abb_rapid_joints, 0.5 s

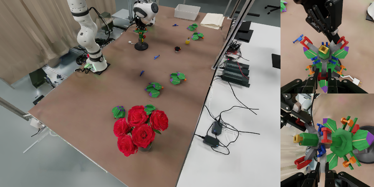R joints 26 1 20 -130 47 107 -54, 180 -79 249, -65 34 -68, 70 -9 -71, 14. L joints -78 -18 5 -152 15 163 -17, 165 21 279, 20 -48 -85, -92 -38 0, 19. Camera 859 -1159 866, -32 51 -80, 86 50 -3
T_ROB_R: MoveAbsJ [26.2,0.7,20.0,-130.1,47.5,107.0,-54.0], vmax, fine, tool0;
T_ROB_R: g_MoveTo 13.7;
T_ROB_L: MoveAbsJ [-78.0,-18.2,5.3,-151.6,15.2,163.5,-17.0], vmax, fine, tool0;
T_ROB_L: g_MoveTo 19.1;

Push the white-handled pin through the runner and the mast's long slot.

T_ROB_R: MoveAbsJ [26.5,1.6,20.2,-129.2,47.5,107.3,-53.5], vmax, fine, tool0;
T_ROB_R: g_MoveTo 0.0;
T_ROB_L: g_MoveTo 0.5;
